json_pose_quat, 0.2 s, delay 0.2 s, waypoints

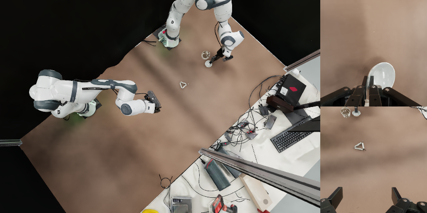R 429 -37 298, 11 56 -82, 98 -20 0, 88. L 432 646 44, -10 -47 -88, -18 -86 48, 7. Camera 622 -183 1445, -13 12 -98, 66 75 0
{"right": {"position": [0.429, -0.037, 0.298], "rotation": [0.191, -0.740, -0.601, -0.233], "gripper": 0.088}, "left": {"position": [0.432, 0.646, 0.044], "rotation": [0.248, 0.963, -0.099, -0.026], "gripper": 0.007}}

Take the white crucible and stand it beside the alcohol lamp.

{"right": {"rotation": [0.190, -0.739, -0.603, -0.232]}, "left": {"position": [0.432, 0.646, 0.032], "rotation": [0.246, 0.964, -0.096, -0.024], "gripper": 0.000}}
